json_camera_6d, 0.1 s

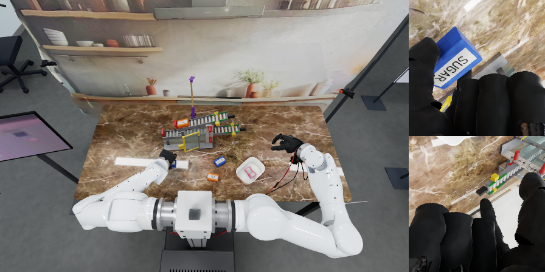R 362 56 1137, -93 4 37, -31 46 -83, 45, tips -3 -112 212, 8 -173 198, -24 -127 100, -12 -128 91, 9 -120 81. L -210 162 1307, 2 54 84, 0 -84 54, 39, tips -30 118 205, -19 165 199, -28 125 101, -16 123 93, 2 118 87. Camera 1264, 0 -53 -85
{"right": {"position": [0.362, 0.056, 1.137], "rotation": [0.201, 0.888, 0.413, -0.308, 0.458, -0.834], "gripper": 0.045, "thumb": [-0.003, -0.112, 0.212], "index": [0.008, -0.173, 0.198], "middle": [-0.024, -0.127, 0.100], "ring": [-0.012, -0.128, 0.091], "little": [0.009, -0.120, 0.081]}, "left": {"position": [-0.210, 0.162, 1.307], "rotation": [-1.000, 0.010, 0.016, 0.001, -0.840, 0.543], "gripper": 0.039, "thumb": [-0.030, 0.118, 0.205], "index": [-0.019, 0.165, 0.199], "middle": [-0.028, 0.125, 0.101], "ring": [-0.016, 0.123, 0.093], "little": [0.002, 0.118, 0.087]}}

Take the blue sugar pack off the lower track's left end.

{"right": {"position": [0.362, 0.056, 1.137], "rotation": [0.202, 0.888, 0.413, -0.307, 0.458, -0.834], "gripper": 0.048, "thumb": [-0.003, -0.112, 0.212], "index": [0.009, -0.173, 0.198], "middle": [-0.024, -0.127, 0.100], "ring": [-0.012, -0.128, 0.091], "little": [0.009, -0.120, 0.081]}, "left": {"position": [-0.209, 0.163, 1.316], "rotation": [-1.000, -0.002, 0.014, 0.009, -0.844, 0.536], "gripper": 0.031, "thumb": [-0.031, 0.118, 0.205], "index": [-0.019, 0.165, 0.199], "middle": [-0.028, 0.125, 0.101], "ring": [-0.016, 0.123, 0.093], "little": [0.002, 0.118, 0.086]}}
